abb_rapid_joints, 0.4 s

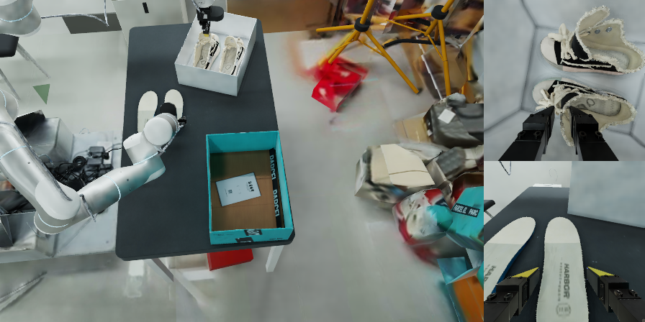R joints -68 58 -43 94 -71 53 22, 697 11 20, 0 64 -77, 100 0 0, 72. L joints 92 64 9 73 89 8 -91, 863 423 129, 1 5 -100, -13 -99 -5, 23. Camera 937 -920 1392, 3 46 -89, 100 -7 0
T_ROB_R: MoveAbsJ [-68.1,57.8,-43.4,94.3,-71.4,53.3,22.4], vmax, fine, tool0;
T_ROB_R: g_MoveTo 72.1;
T_ROB_L: MoveAbsJ [91.8,63.8,8.7,72.5,88.6,8.2,-90.5], vmax, fine, tool0;
T_ROB_L: g_MoveTo 22.5;

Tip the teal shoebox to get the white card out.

T_ROB_R: MoveAbsJ [-69.2,57.7,-42.6,95.1,-71.6,53.3,23.5], vmax, fine, tool0;
T_ROB_R: g_MoveTo 74.3;
T_ROB_L: MoveAbsJ [91.8,63.8,8.7,72.5,88.6,8.2,-90.4], vmax, fine, tool0;
T_ROB_L: g_MoveTo 24.6;
